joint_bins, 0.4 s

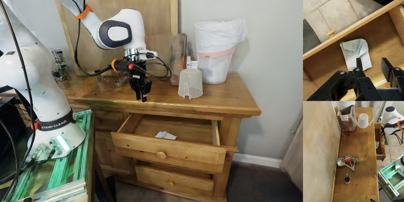R joints 2 -18 1 -163 -10 143 -13, 347 4 59, -4 -9 -100, -42 90 -6, 36. Camera 234 -586 355, 23 85 -47, 95 -31 -10

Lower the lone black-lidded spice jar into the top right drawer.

149 105 136 134 139 99 127 121
